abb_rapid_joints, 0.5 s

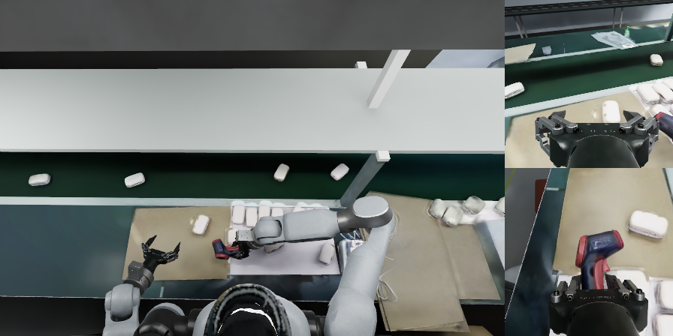R joints 14 65 -87 110 64 -36 -7, 284 96 80, -6 50 -87, 100 10 -2, 43. L joints 128 -72 -74 -137 -27 30 30, 310 346 197, 81 -19 -55, -25 -97 -3, 102. Camera 35 -13 1306, 47 2 -88, 1 -100 -2
T_ROB_R: MoveAbsJ [14.2,64.8,-86.6,110.5,64.0,-35.8,-7.0], vmax, fine, tool0;
T_ROB_R: g_MoveTo 43.2;
T_ROB_L: MoveAbsJ [127.7,-72.4,-74.4,-136.7,-26.9,29.7,29.8], vmax, fine, tool0;
T_ROB_L: g_MoveTo 101.8;

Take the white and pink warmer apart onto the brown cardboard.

T_ROB_R: MoveAbsJ [19.2,81.8,-89.9,95.0,61.5,-27.1,-21.0], vmax, fine, tool0;
T_ROB_R: g_MoveTo 0.0;
